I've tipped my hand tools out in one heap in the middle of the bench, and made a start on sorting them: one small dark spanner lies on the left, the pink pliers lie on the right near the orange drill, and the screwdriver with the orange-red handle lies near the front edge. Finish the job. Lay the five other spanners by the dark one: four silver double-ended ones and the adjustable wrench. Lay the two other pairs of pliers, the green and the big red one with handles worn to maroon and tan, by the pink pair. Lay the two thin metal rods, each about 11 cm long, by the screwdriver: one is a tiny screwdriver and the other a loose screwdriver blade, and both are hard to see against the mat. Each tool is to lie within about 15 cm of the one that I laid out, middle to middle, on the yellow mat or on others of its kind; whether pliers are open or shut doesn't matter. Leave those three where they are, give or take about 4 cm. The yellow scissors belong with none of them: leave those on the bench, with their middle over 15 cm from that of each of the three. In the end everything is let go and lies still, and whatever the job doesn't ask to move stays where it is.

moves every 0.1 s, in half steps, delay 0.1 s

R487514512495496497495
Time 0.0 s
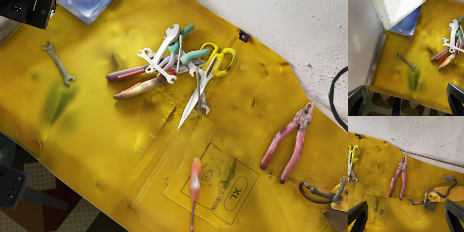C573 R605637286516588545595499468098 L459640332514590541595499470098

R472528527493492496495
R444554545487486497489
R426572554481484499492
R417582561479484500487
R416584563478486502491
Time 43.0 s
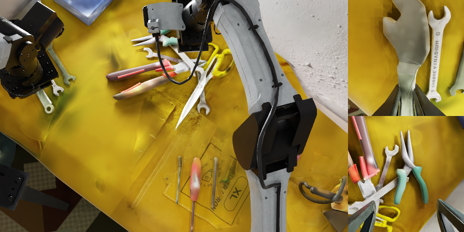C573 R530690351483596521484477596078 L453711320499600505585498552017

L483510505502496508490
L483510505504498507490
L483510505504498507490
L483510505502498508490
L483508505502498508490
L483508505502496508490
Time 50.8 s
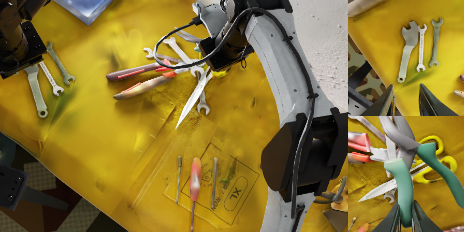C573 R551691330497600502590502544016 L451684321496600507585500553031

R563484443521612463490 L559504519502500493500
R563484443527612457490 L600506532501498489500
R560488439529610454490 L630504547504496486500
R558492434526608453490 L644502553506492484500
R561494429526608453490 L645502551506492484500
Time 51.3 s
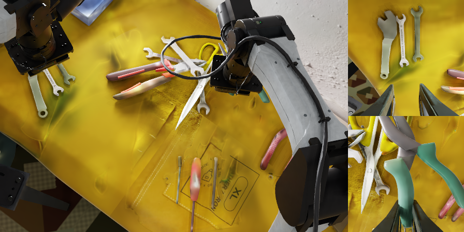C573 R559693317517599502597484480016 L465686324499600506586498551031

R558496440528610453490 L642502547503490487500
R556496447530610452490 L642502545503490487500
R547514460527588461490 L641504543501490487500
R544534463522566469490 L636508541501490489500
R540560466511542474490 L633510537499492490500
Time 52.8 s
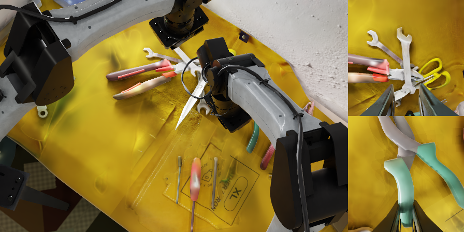C573 R565711306534594497552478417016 L530689344516598511581481555031

R532500474492500477490 L504512499
R531498477492498479490 L503514497
R524498481493498483490 L503508497
R517498487495498489490 L502502499
R509498493498498492490 L502496501
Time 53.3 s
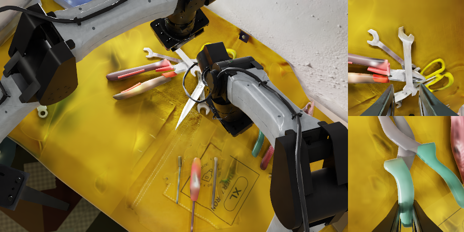C573 R568711304541591494550473418016 L530690344514599509581483556031

R503498497
hold
hold
hold
hold
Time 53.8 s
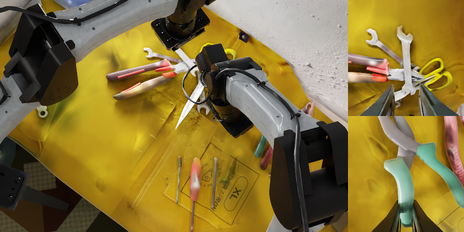C573 R569711303543590494550471418016 L530690344515598510581482556031

R500502500501500502516 L505522505498500501500
R500502500501500502516 L512542507497500503500
R502480491496500499514 L518566512495500505500
R501458483492500500500 L520580513495500505500
R502422485492502500500 L517574510495500505500
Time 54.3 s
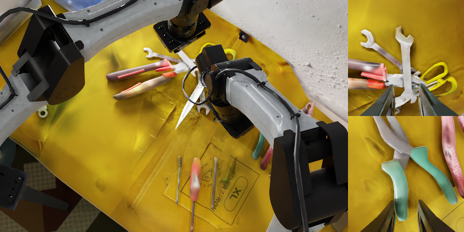C573 R569711303544589493550469419031 L531695345513599508582485556031

R498390492496502501500 L515562508
R495368504503502503500 L513542509500500500500
R495364504505500505500 L510530506
R495392505508500506500 L505528503498500501500
R494418508508500506500 L502530501
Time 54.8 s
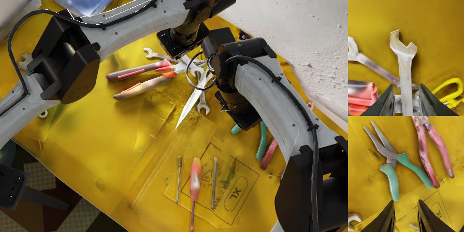C573 R569694302545589490549466420031 L533707346510599506582489556031

R495450504506500507500 L500528500
R495468504506500507500 L502518499
R495478504505500505500 L502508499
R495478505508500506500 L502506501
R493480506508500506500 L501506502
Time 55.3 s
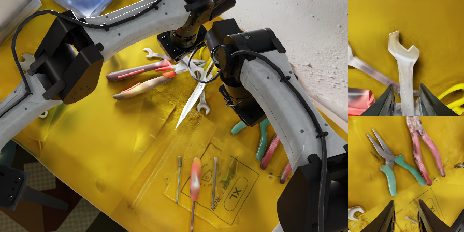C573 R569687303545589491549466419031 L534710346509599505582490556031

R494480508508500506500 L500506500
R494482508508500506500 L500506500
R493486506505500505500 L498506499
R494494502 L496506499
R496500501 L495504497
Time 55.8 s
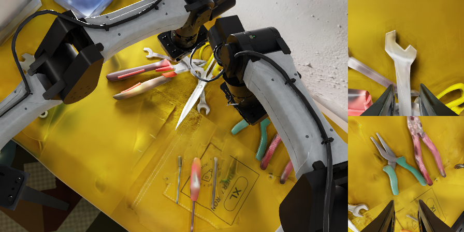C573 R569684303544589494549470418031 L534710346510599505582489556031

R496504499
R498504499
hold
hold
hold
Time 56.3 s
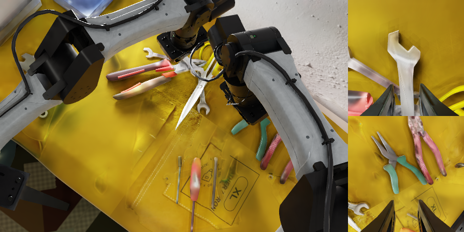C573 R569684303543590494549471418031 L534711346509599505582490556031

hold
L500498500501500502468
L500498500501500502468
L500498500501500502486
L501498502500500500486
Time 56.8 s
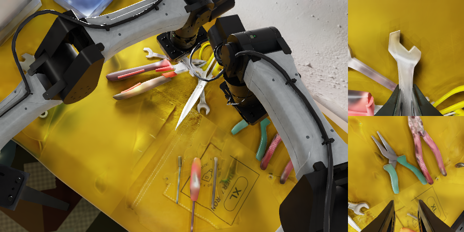C573 R569684303543590494549471418031 L534711346509600504582490556014

L503498503502500499486
L498482501
L495466497
L493444496
L495422497
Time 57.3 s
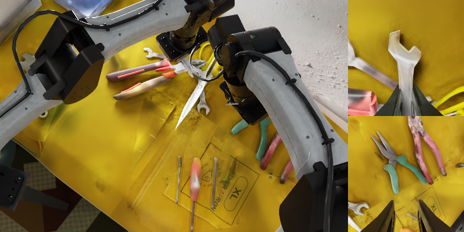C573 R569684303543590494550471418031 L533710345507600504582492556014

L498396501509500489490
L498384499512500484490
L490396494511500487490
L496390499512500484490
L500414500511500487490
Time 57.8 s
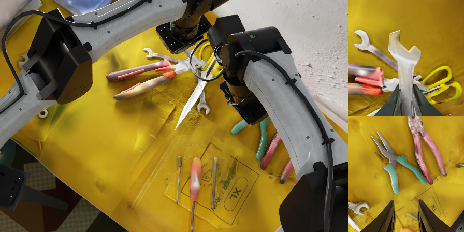C573 R569684303543590494550471418031 L533697345512599507582486556014

L498442501508500492490
L501458502507500494490
L501460502507500494490
L501460502506500492490
L503462503506500492490
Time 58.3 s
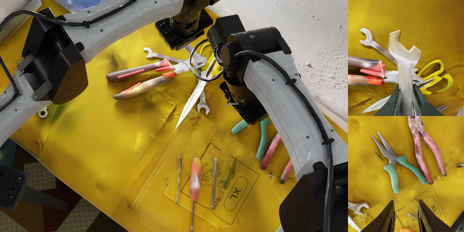C573 R569684303543590494550471418031 L532692345514599508581484556014

L503464503506500492490
L501472504505500495490
L501484502
hold
L500506500
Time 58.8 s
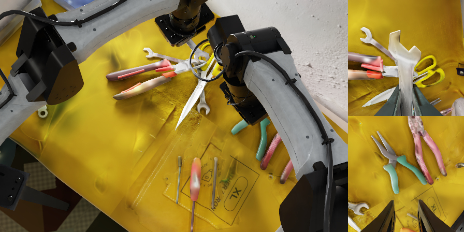C573 R569684303543590494550471418031 L532687345517598510581480555014

L500506500
L500506500
L500506500
L500506500
L500506500
L500506500
L500506500
L500506500
L476506505504500501490
L455506511509500504490
L410502507510502507490
L387482513514502506490
L366478517515502508490
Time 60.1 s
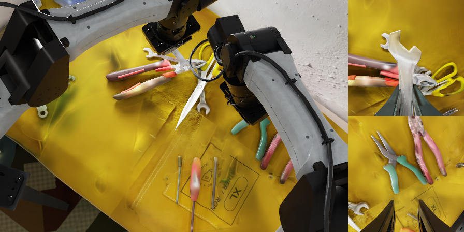C573 R569684303543590494550471418031 L522693342509599509582487555014

L360482519514504513490
R474504511501506510506 L363496514513506515490
R448508521501510518506 L361504508511508518490
R410510542504516530513 L360508506511510518490
R385512555506520538510 L363504509511510518490
